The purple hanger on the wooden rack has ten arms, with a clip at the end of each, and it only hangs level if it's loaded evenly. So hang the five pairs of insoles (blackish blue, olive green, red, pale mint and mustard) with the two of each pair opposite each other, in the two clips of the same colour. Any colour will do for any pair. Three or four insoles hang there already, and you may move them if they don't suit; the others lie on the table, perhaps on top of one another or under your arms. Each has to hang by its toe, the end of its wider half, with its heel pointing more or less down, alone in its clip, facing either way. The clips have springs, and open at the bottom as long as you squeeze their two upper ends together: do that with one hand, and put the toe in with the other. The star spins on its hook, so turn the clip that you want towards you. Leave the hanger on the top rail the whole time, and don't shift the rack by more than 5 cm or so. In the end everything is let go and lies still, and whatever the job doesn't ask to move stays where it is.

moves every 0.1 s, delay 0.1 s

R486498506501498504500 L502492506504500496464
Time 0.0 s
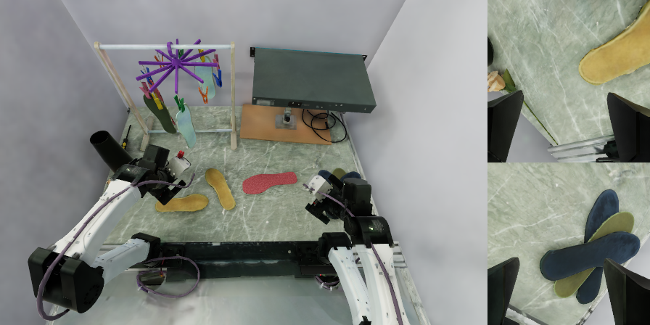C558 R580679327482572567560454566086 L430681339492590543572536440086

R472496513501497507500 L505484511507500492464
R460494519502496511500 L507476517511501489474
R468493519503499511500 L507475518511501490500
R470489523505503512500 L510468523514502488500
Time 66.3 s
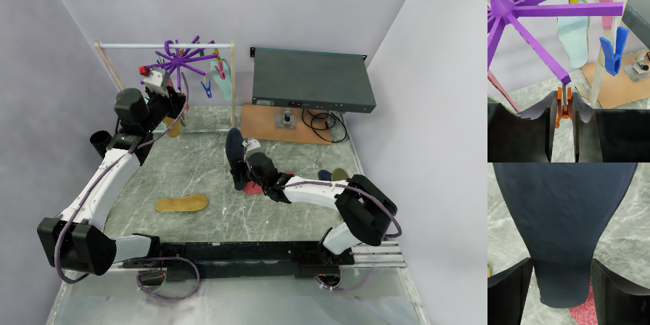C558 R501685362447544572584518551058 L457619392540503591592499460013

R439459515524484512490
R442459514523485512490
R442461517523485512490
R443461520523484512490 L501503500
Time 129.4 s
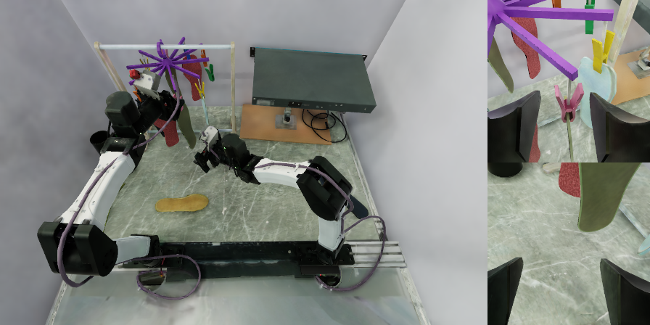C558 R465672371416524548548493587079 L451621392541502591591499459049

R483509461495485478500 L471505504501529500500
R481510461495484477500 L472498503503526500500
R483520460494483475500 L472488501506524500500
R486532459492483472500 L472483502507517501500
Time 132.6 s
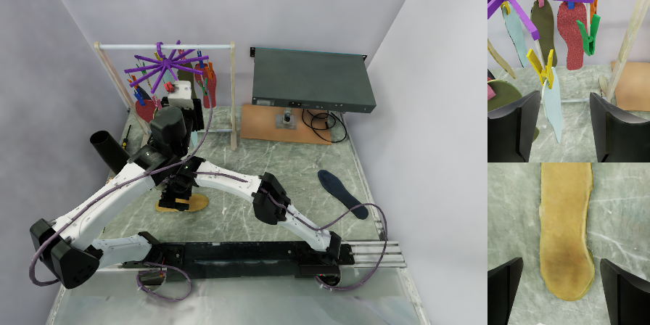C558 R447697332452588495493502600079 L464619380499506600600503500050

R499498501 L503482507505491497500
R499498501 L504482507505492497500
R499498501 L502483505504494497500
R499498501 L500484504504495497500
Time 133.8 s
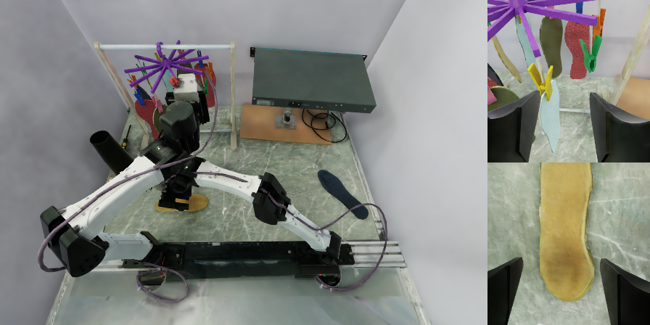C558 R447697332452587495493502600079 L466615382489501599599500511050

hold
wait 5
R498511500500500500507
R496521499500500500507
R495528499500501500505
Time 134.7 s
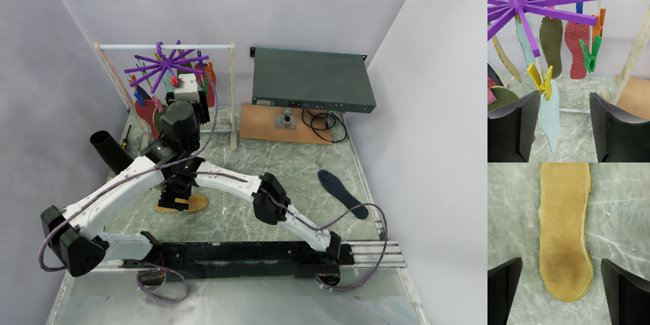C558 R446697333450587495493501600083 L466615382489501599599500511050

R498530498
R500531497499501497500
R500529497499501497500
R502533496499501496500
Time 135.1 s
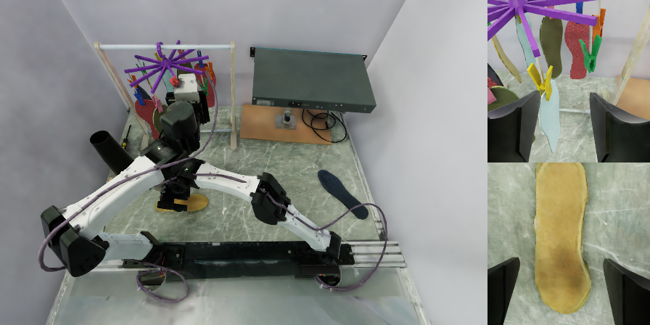C558 R443699333448585496492500600085 L466615382489501599599500511050

R505536495498501495500
R506537496498501494500
R506533496498501494500
R506533496498501495500
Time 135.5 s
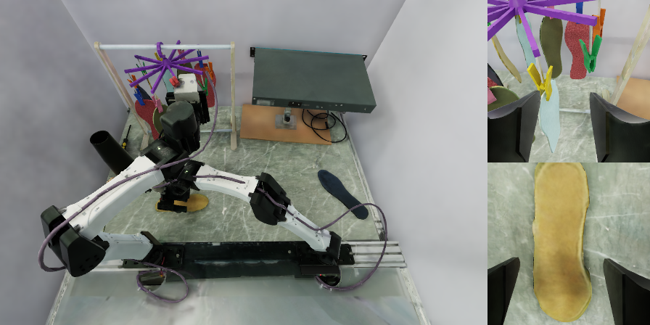C558 R443701333447585496492499600085 L466615382489501599599500511050

R507536496498501494500
R508538496498501494500
R508533496498501494500
R507531496498501494500
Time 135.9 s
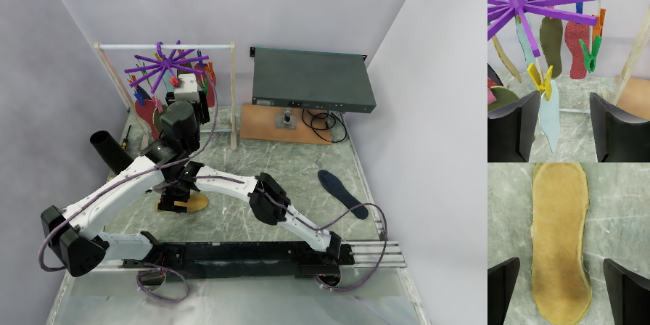C558 R442703333447585497492499600085 L466615382489501599599500511050

R508529496498501494500
R508529496498501494500
R508529496498501493500
R509529495498501493500
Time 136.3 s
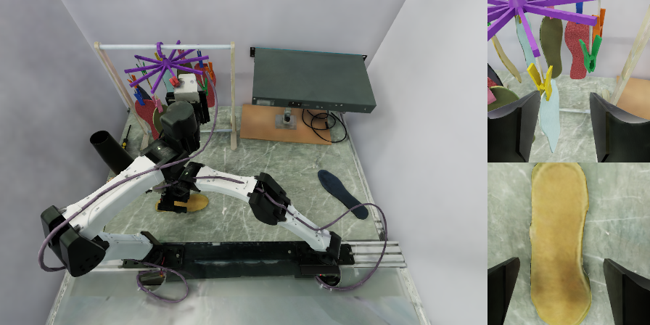C558 R442704333446584497492499600085 L466615382489501599599500511050

R509528495498501493500
R508523496498501494500
R505514498498501496500
R502504500
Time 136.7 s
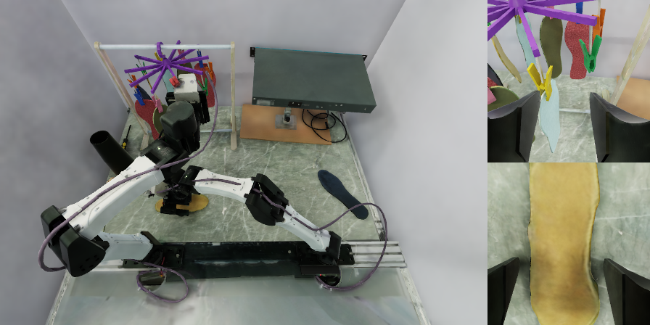C558 R444710332450587496492500600085 L466615382489501599599500511050

R502504500
R502504500
R502504500
R502504500
R502504500
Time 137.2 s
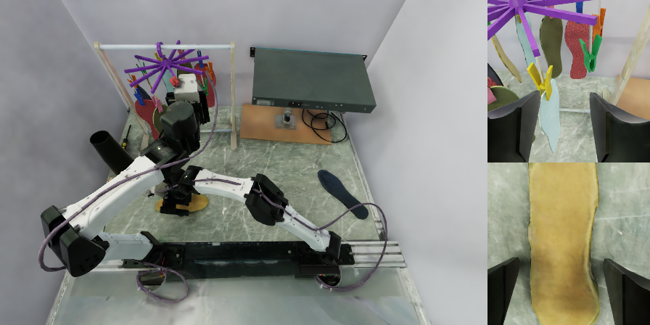C558 R444710332450587496493501600085 L466615382489502599599500511050

R502504500
R502504500
R502503500
R502503499
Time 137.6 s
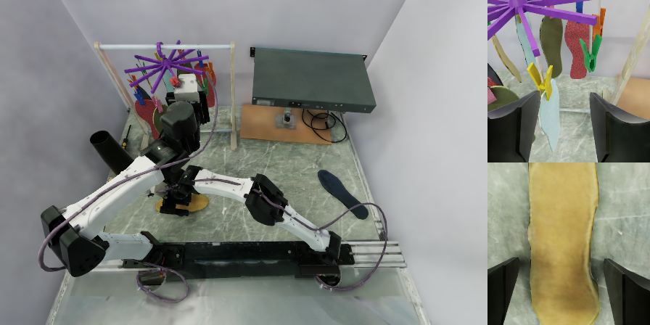C558 R444710332451587496493501600085 L466615382489502599599500511050

R502501500500500500460
R502498500500500500460
R503498498499500499460
R503498498499500499460
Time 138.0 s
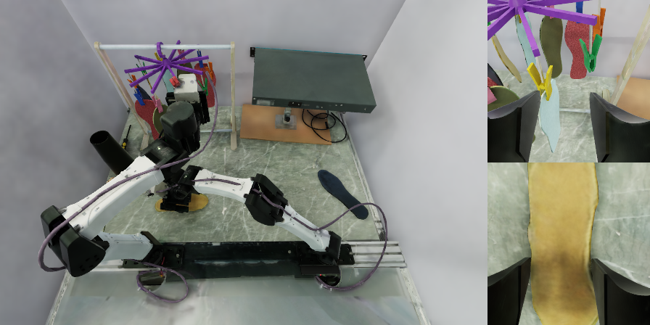C558 R444710333450587497493500600061 L466615382489502599599500511050

R503498498499500499460
R503498498499500499460
R504484498
R505470498
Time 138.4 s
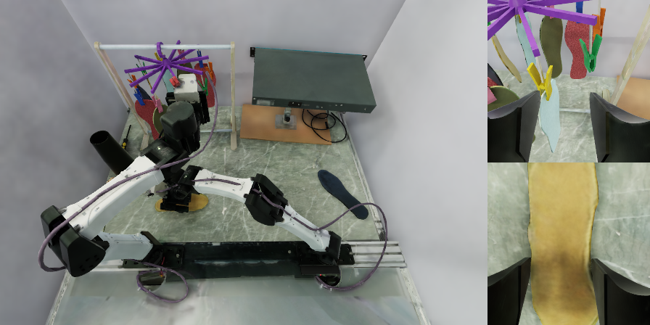C558 R444710333450587497493500600061 L466615382489502599599500511050

R518466502499496499490
R531463505500493501490
R532463507501491503490
R540462511502490504490 L502502503500498500500
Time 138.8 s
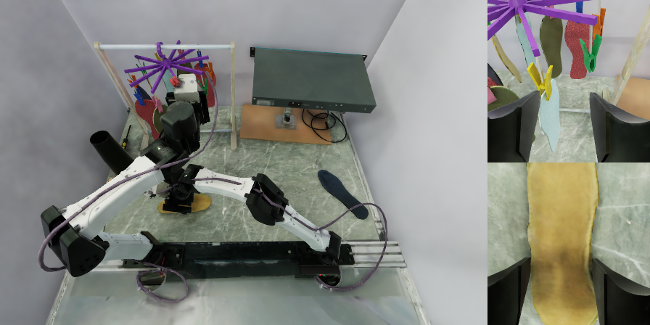C558 R449709331456589492491504599061 L466615382489502599599500511050

R537462516503489507490 L505504507500495500500
R536463516504487510490 L508506509500493500500
R535463517504486511490 L509503511501491499500
R532463517505485513490 L507498511503490498500
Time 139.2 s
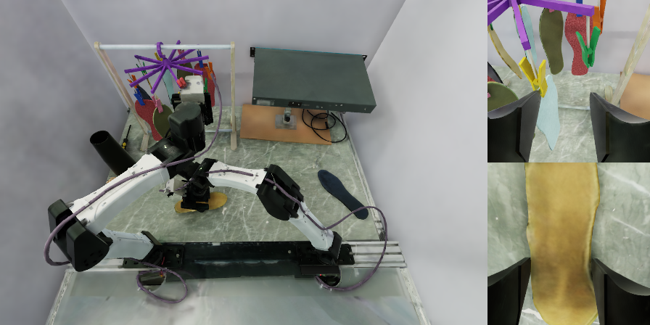C558 R466709333461591486484509598061 L468619384486504599599503514050

R530463517506484513490 L504492510504489496500
R531464516506484513490 L503491510505489496500
R530464516506483513490 L503491510505489496500
R531465516506484513490 L504493510504489497500
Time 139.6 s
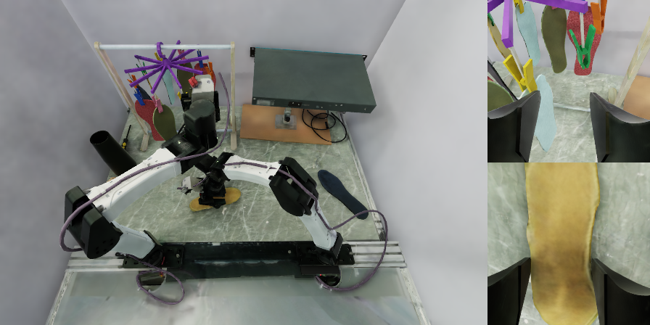C558 R479708337462591481475510596044 L471621387478504597597504522050

R534468516506484512472 L505493510504489497500
R537469513505483511480 L505492509503489497500
R536469512505483511488 L505493509503489497500
R537470511505483511500 L504492509503489497500
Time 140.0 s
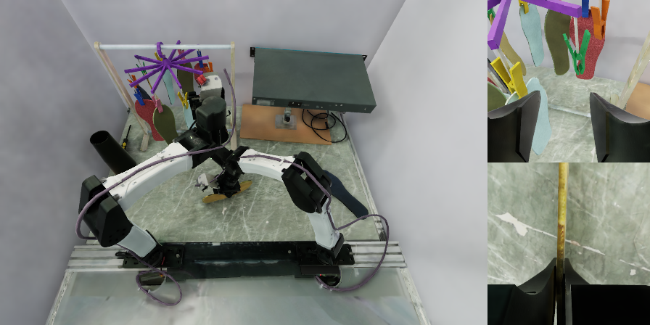C558 R493708341462590476464509593004 L474621391469503595595503531050

R538471510505483510500 L504494509503488498500
R539473509504483509500 L505495509502489498500
R539474508504483509500 L506495509502489498500
R538476507504483509500 L505495508502489498500
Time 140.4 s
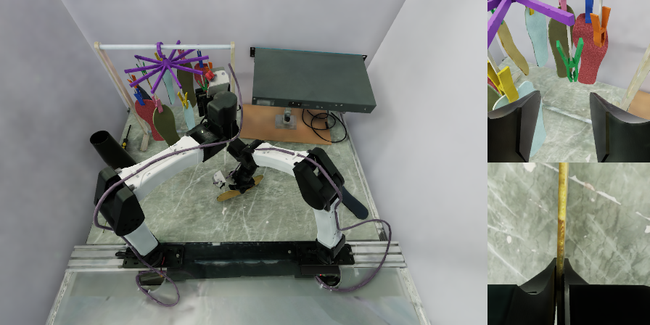C558 R506707345463589472454509588003 L477620394460502592592502540050

R536477505504484509498 L504496507501490499500
R524476503504486509498 L502498504500492500500
R514483500504489508498 L499499502500494500500
R506489498504491508498 L497499499500496500500
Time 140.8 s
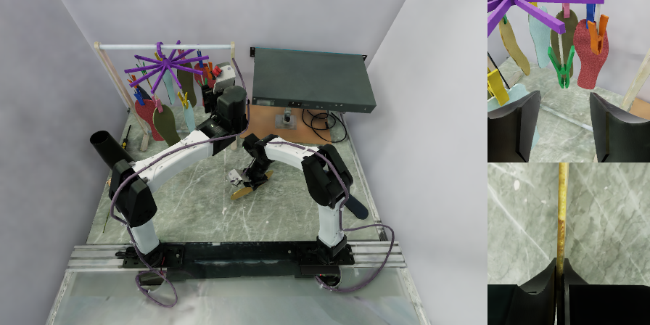C558 R518707349465588468446508584003 L479619397453501588588500547050

R504494498504493508498 L497499499
R503496498504494507498 L499499499
R502497498503496506498
R502500499502497505498
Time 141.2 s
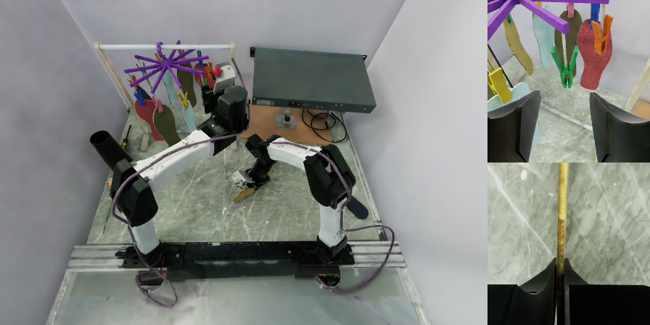C558 R519707348464587468441505580003 L478619396451501587587500549050

R503503499501498504498
R503505499501498503498
R503507499502498503498
R503510499502498502498
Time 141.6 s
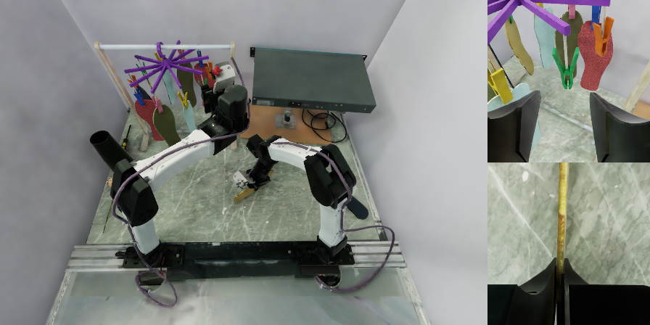C558 R519708348462586467440504580003 L478619396450501587587500550050

R503510499502498502498
R503509499502498501498
R503509499
R503509499
R503509499
R503509499
R503509499
R503509499
R503509499
R503509499
R503509499502498501498
R503509499
R503509499502498501498
R502507500498498497498
R501505500494498494498
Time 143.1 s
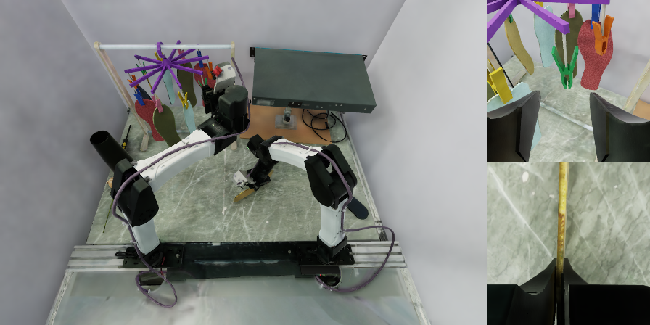C558 R519708348461586467440504580003 L479619396450501587587500550050

R499502501489498491498
R499500502487498489498
R501500501492498492498
R501500500497498496498
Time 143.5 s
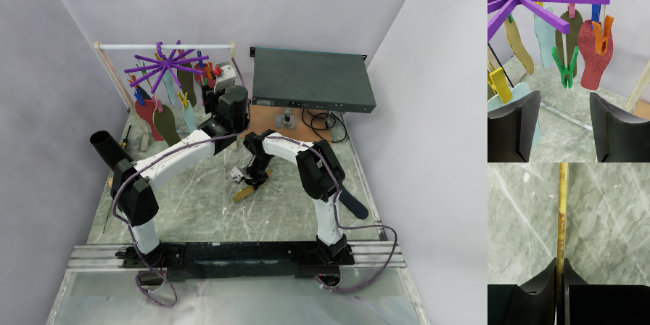C558 R518707348468584456442519579003 L479619396450501587587500550050

hold
R501501501502498500498
R501501501502498500498
R499500504504498501540
R497500506506498503540
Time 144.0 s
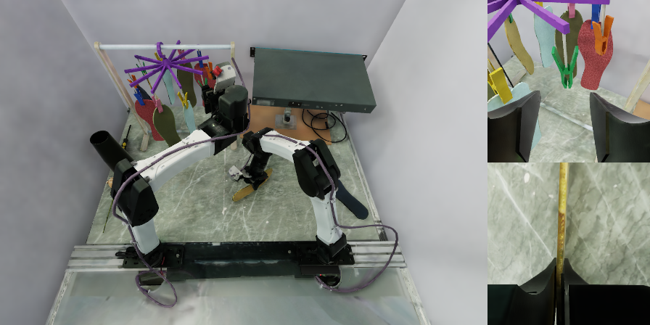C558 R518707349470584454442522579003 L479619396450501587587500550050

R495499508507498504540
R493496508508498506540
R490496512510498507540
R486497518513498509530
